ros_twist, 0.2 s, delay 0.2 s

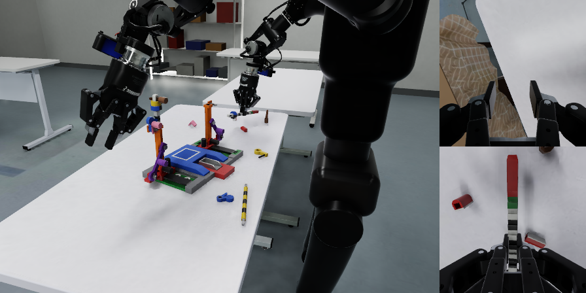R 414 -325 66, 13 9 -99, -92 39 -9, 12. L 466 456 225, 30 39 -87, -29 -84 -47, 42. Camera 28 912 470, 34 -85 -40, -93 -37 0

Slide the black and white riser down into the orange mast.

right_twist: {linear: {x: -0.002, y: 0.072, z: 0.056}, angular: {x: 0.25, y: -0.08, z: 0.01}}
right_gripper: {position: 0.000}
left_twist: {linear: {x: -0.014, y: -0.099, z: 0.028}, angular: {x: -0.19, y: 0.01, z: -0.19}}
left_gripper: {position: 0.048}
